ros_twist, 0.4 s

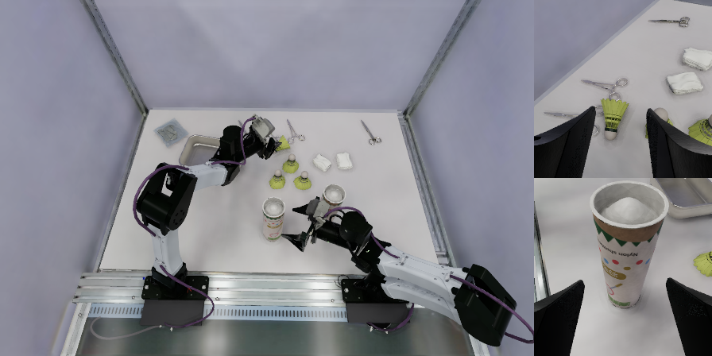R 166 -45 150, 40 91 -12, 92 -39 3, 84. L 467 5 178, 64 -76 -9, -77 -62 -18, 50. Camera -171 16 963, 52 1 -86, 1 -100 -1

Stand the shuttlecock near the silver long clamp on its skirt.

right_twist: {linear: {x: 0.000, y: 0.000, z: 0.000}, angular: {x: 0.00, y: 0.00, z: 0.00}}
right_gripper: {position: 0.084}
left_twist: {linear: {x: 0.047, y: 0.015, z: -0.056}, angular: {x: 0.18, y: 0.35, z: -0.16}}
left_gripper: {position: 0.045}
